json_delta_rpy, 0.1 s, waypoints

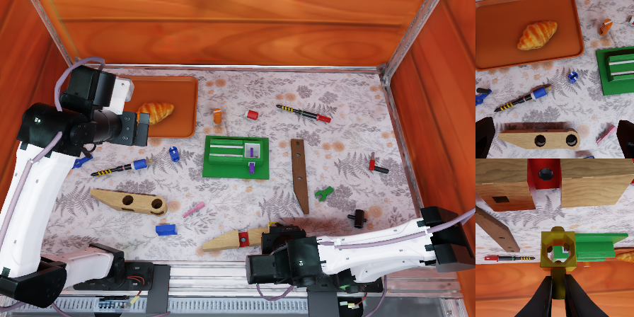R 108 -115 119, 70 10 -70, -10 99 5, 11. L 274 239 332, 58 -9 -81, -16 -99 -1, 90. Camera -146 5 957, 48 -2 -88, 0 -100 3

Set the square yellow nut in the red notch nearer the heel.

{"right": {"position": {"x": 0.1, "y": -4.9, "z": -17.1}, "rotation": {"roll": -1.8, "pitch": -0.2, "yaw": 0.4}, "grip": 0.00}, "left": {"position": {"x": -0.3, "y": 0.7, "z": -0.4}, "rotation": {"roll": 0.0, "pitch": -0.5, "yaw": -0.1}}}
